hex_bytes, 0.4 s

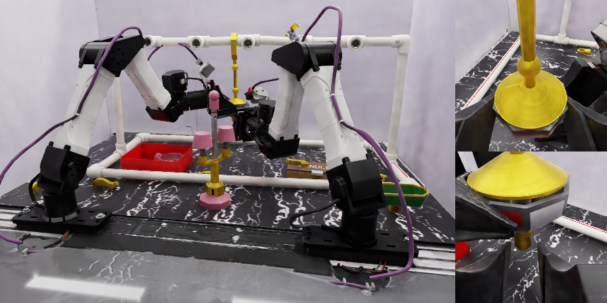R 34 262 1048, -41 -12 90, 91 0 42, 34. L 25 197 1057, 98 -11 17, 17 1 -99, 76. Camera 383, 0 31 95, 100 0 0

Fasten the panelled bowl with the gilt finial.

7FF7FA800800800800F5D800800800800800800553
